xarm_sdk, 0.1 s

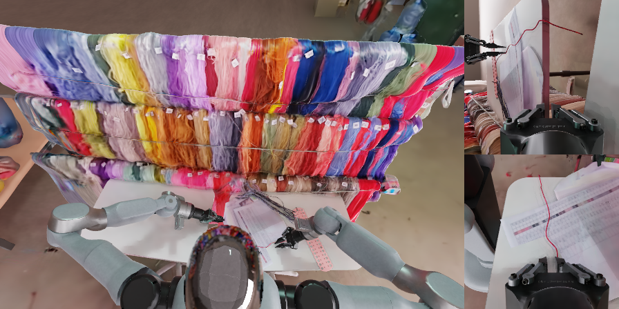R 263 -200 4, -4 53 -85, 100 7 0, 14. L 371 42 -2, 3 -83 -56, -2 56 -83, 12. Camera -94 -19 1076, 63 3 -77, 4 -100 0
right.set_servo_cartesian([262.6, -200.2, 3.6, 179.8, -32.2, 94.3])
right.set_gripper_position(114)
left.set_servo_cartesian([371.4, 41.9, -1.7, -123.8, 0.1, -177.9])
left.set_gripper_position(101)

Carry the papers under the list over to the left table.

right.set_servo_cartesian([262.5, -201.4, 1.7, 180.0, -31.9, 93.9])
right.set_gripper_position(117)
left.set_servo_cartesian([370.6, 44.7, 0.5, -122.9, 0.1, -177.9])
left.set_gripper_position(0)
